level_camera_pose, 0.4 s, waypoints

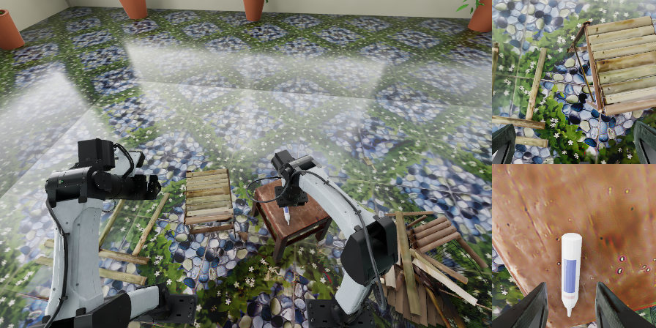R 136 705 364, 0 100 8, 100 -1 9, 40. L -326 538 337, 2 87 50, 100 -1 -3, 98. Camera 1002, -2 79 62, 100 2 0
R534676341500600508600499509040 L418635334502587550600499497098

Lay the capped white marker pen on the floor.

R534686340500600507600499504040
